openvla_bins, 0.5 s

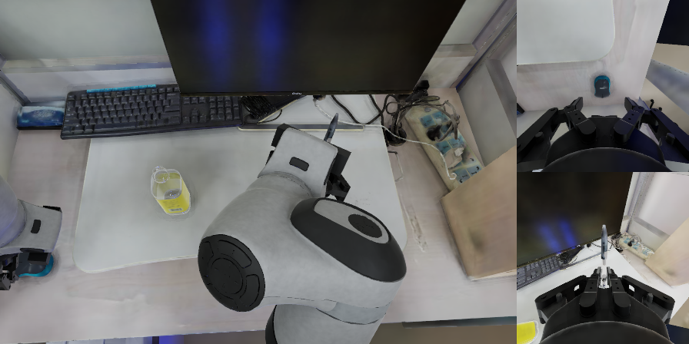R 97 -16 579, 37 -31 88, 88 42 -22, 12. L -454 154 671, -34 43 83, 1 89 -46, 85. Camera 803, 1 -42 -91

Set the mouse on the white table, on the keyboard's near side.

115 130 129 138 132 133 0 121 134 140 128 128 128 255
